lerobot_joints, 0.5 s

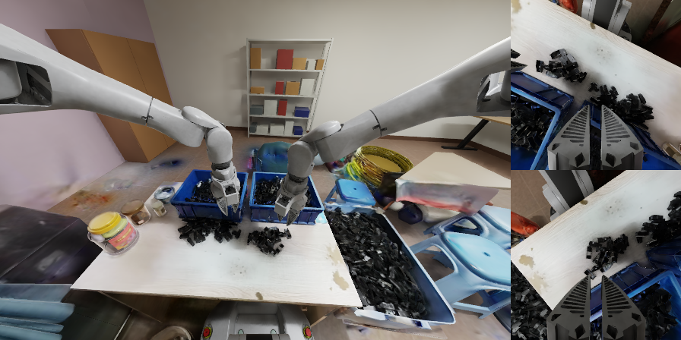R joints 72 -37 -137 -125 20 -18 51, 409 -106 126, 4 2 -100, 59 81 4, 25. L joints -71 40 134 -117 -10 -1 -58, 438 122 150, 4 -1 -100, -39 92 -3, 25. Base. Camera 51 24 643, 81 -1 -59, 0 -100 1
{"right_j1.pos": 71.6, "right_j2.pos": -36.5, "right_j3.pos": -136.8, "right_j4.pos": -124.8, "right_j5.pos": 19.6, "right_j6.pos": -18.0, "right_j7.pos": 51.2, "right_grip.pos": 21, "left_j1.pos": -71.0, "left_j2.pos": 40.3, "left_j3.pos": 134.3, "left_j4.pos": -117.2, "left_j5.pos": -9.6, "left_j6.pos": -1.1, "left_j7.pos": -58.3, "left_grip.pos": 21, "forward.pos": 0.0, "left.pos": 0.0, "turn_left.pos": 0.0}

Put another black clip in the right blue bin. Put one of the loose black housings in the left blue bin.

{"right_j1.pos": 69.4, "right_j2.pos": -35.0, "right_j3.pos": -136.9, "right_j4.pos": -127.7, "right_j5.pos": 21.4, "right_j6.pos": -23.7, "right_j7.pos": 48.9, "right_grip.pos": 21, "left_j1.pos": -70.0, "left_j2.pos": 39.0, "left_j3.pos": 133.7, "left_j4.pos": -120.5, "left_j5.pos": -14.5, "left_j6.pos": 10.4, "left_j7.pos": -57.6, "left_grip.pos": 22, "forward.pos": -0.2, "left.pos": 0.0, "turn_left.pos": 0.0}
